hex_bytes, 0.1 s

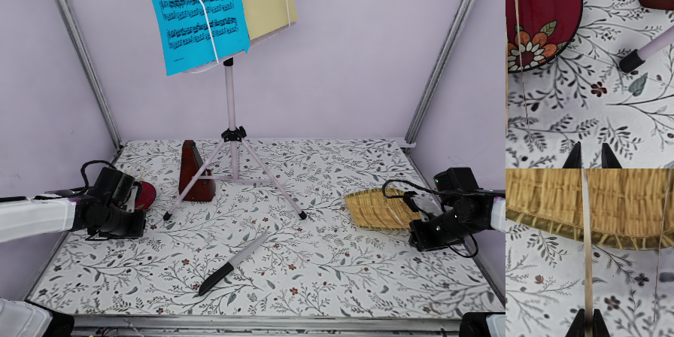R 391 597 415, -10 93 35, 99 4 17, 4. L -314 602 468, 4 87 49, 100 -2 -4, 17. Camera 663, -1 65 76, 100 2 0

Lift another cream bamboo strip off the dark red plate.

80880F80A7F680481AFFF8227B88158277F37CBD2D
